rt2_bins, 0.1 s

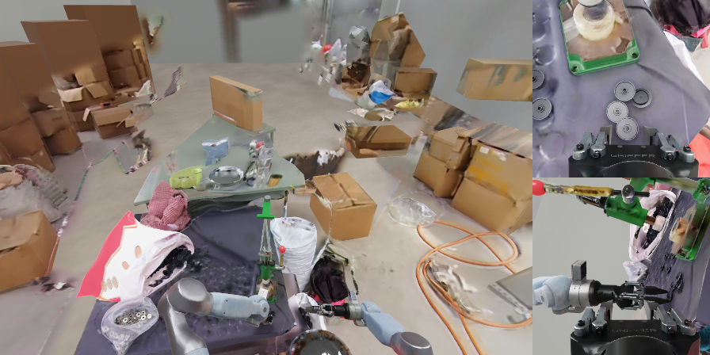R 522 -106 102, 3 100 6, 34 5 -94, 44. L 524 90 7, 32 -12 -94, -34 -94 1, 44. Camera -151 98 1282, 84 -1 -55, -2 -100 0

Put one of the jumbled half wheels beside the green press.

0 128 128 128 128 128 128 145 128 128 127 128 128 128 147
